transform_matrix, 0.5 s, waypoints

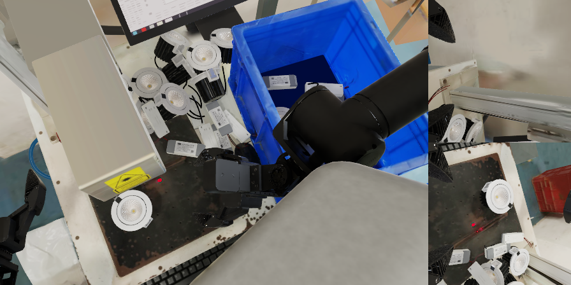R 294 23 118, 37 57 -73, 89 -45 10, 92. L 481 339 151, 93 -25 -28, -25 -97 2, 92. Camera 157 41 817, 28 -14 -95, -44 -90 0
right matrix: 0.275 0.887 0.371 0.294 0.685 -0.451 0.572 0.023 0.675 0.097 -0.732 0.118; gripper: 0.092
left matrix: 0.280 -0.249 0.927 0.481 -0.050 -0.968 -0.245 0.339 0.959 0.022 -0.284 0.151; gripper: 0.092

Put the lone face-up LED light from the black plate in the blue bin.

right matrix: 0.285 0.894 0.347 0.254 0.687 -0.443 0.576 0.051 0.669 0.073 -0.740 0.087
